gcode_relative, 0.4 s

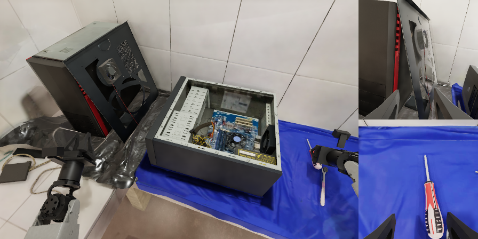R 675 -401 95, 72 -4 -69, -5 -100 0, 59. L 409 467 258, 95 25 19, 23 -96 14, 40. Base. Head 14 46. Camera 142 71 724, 66 17 -73, 25 -97 0

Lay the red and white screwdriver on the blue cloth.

T1 G91 G1 X-11.0 Y-14.5 Z-0.3 A-0.2 B0.3 C0.5 S60.2
T2 G91 G1 X0.0 Y0.0 Z0.0 A0.0 B0.0 C0.0 S39.5
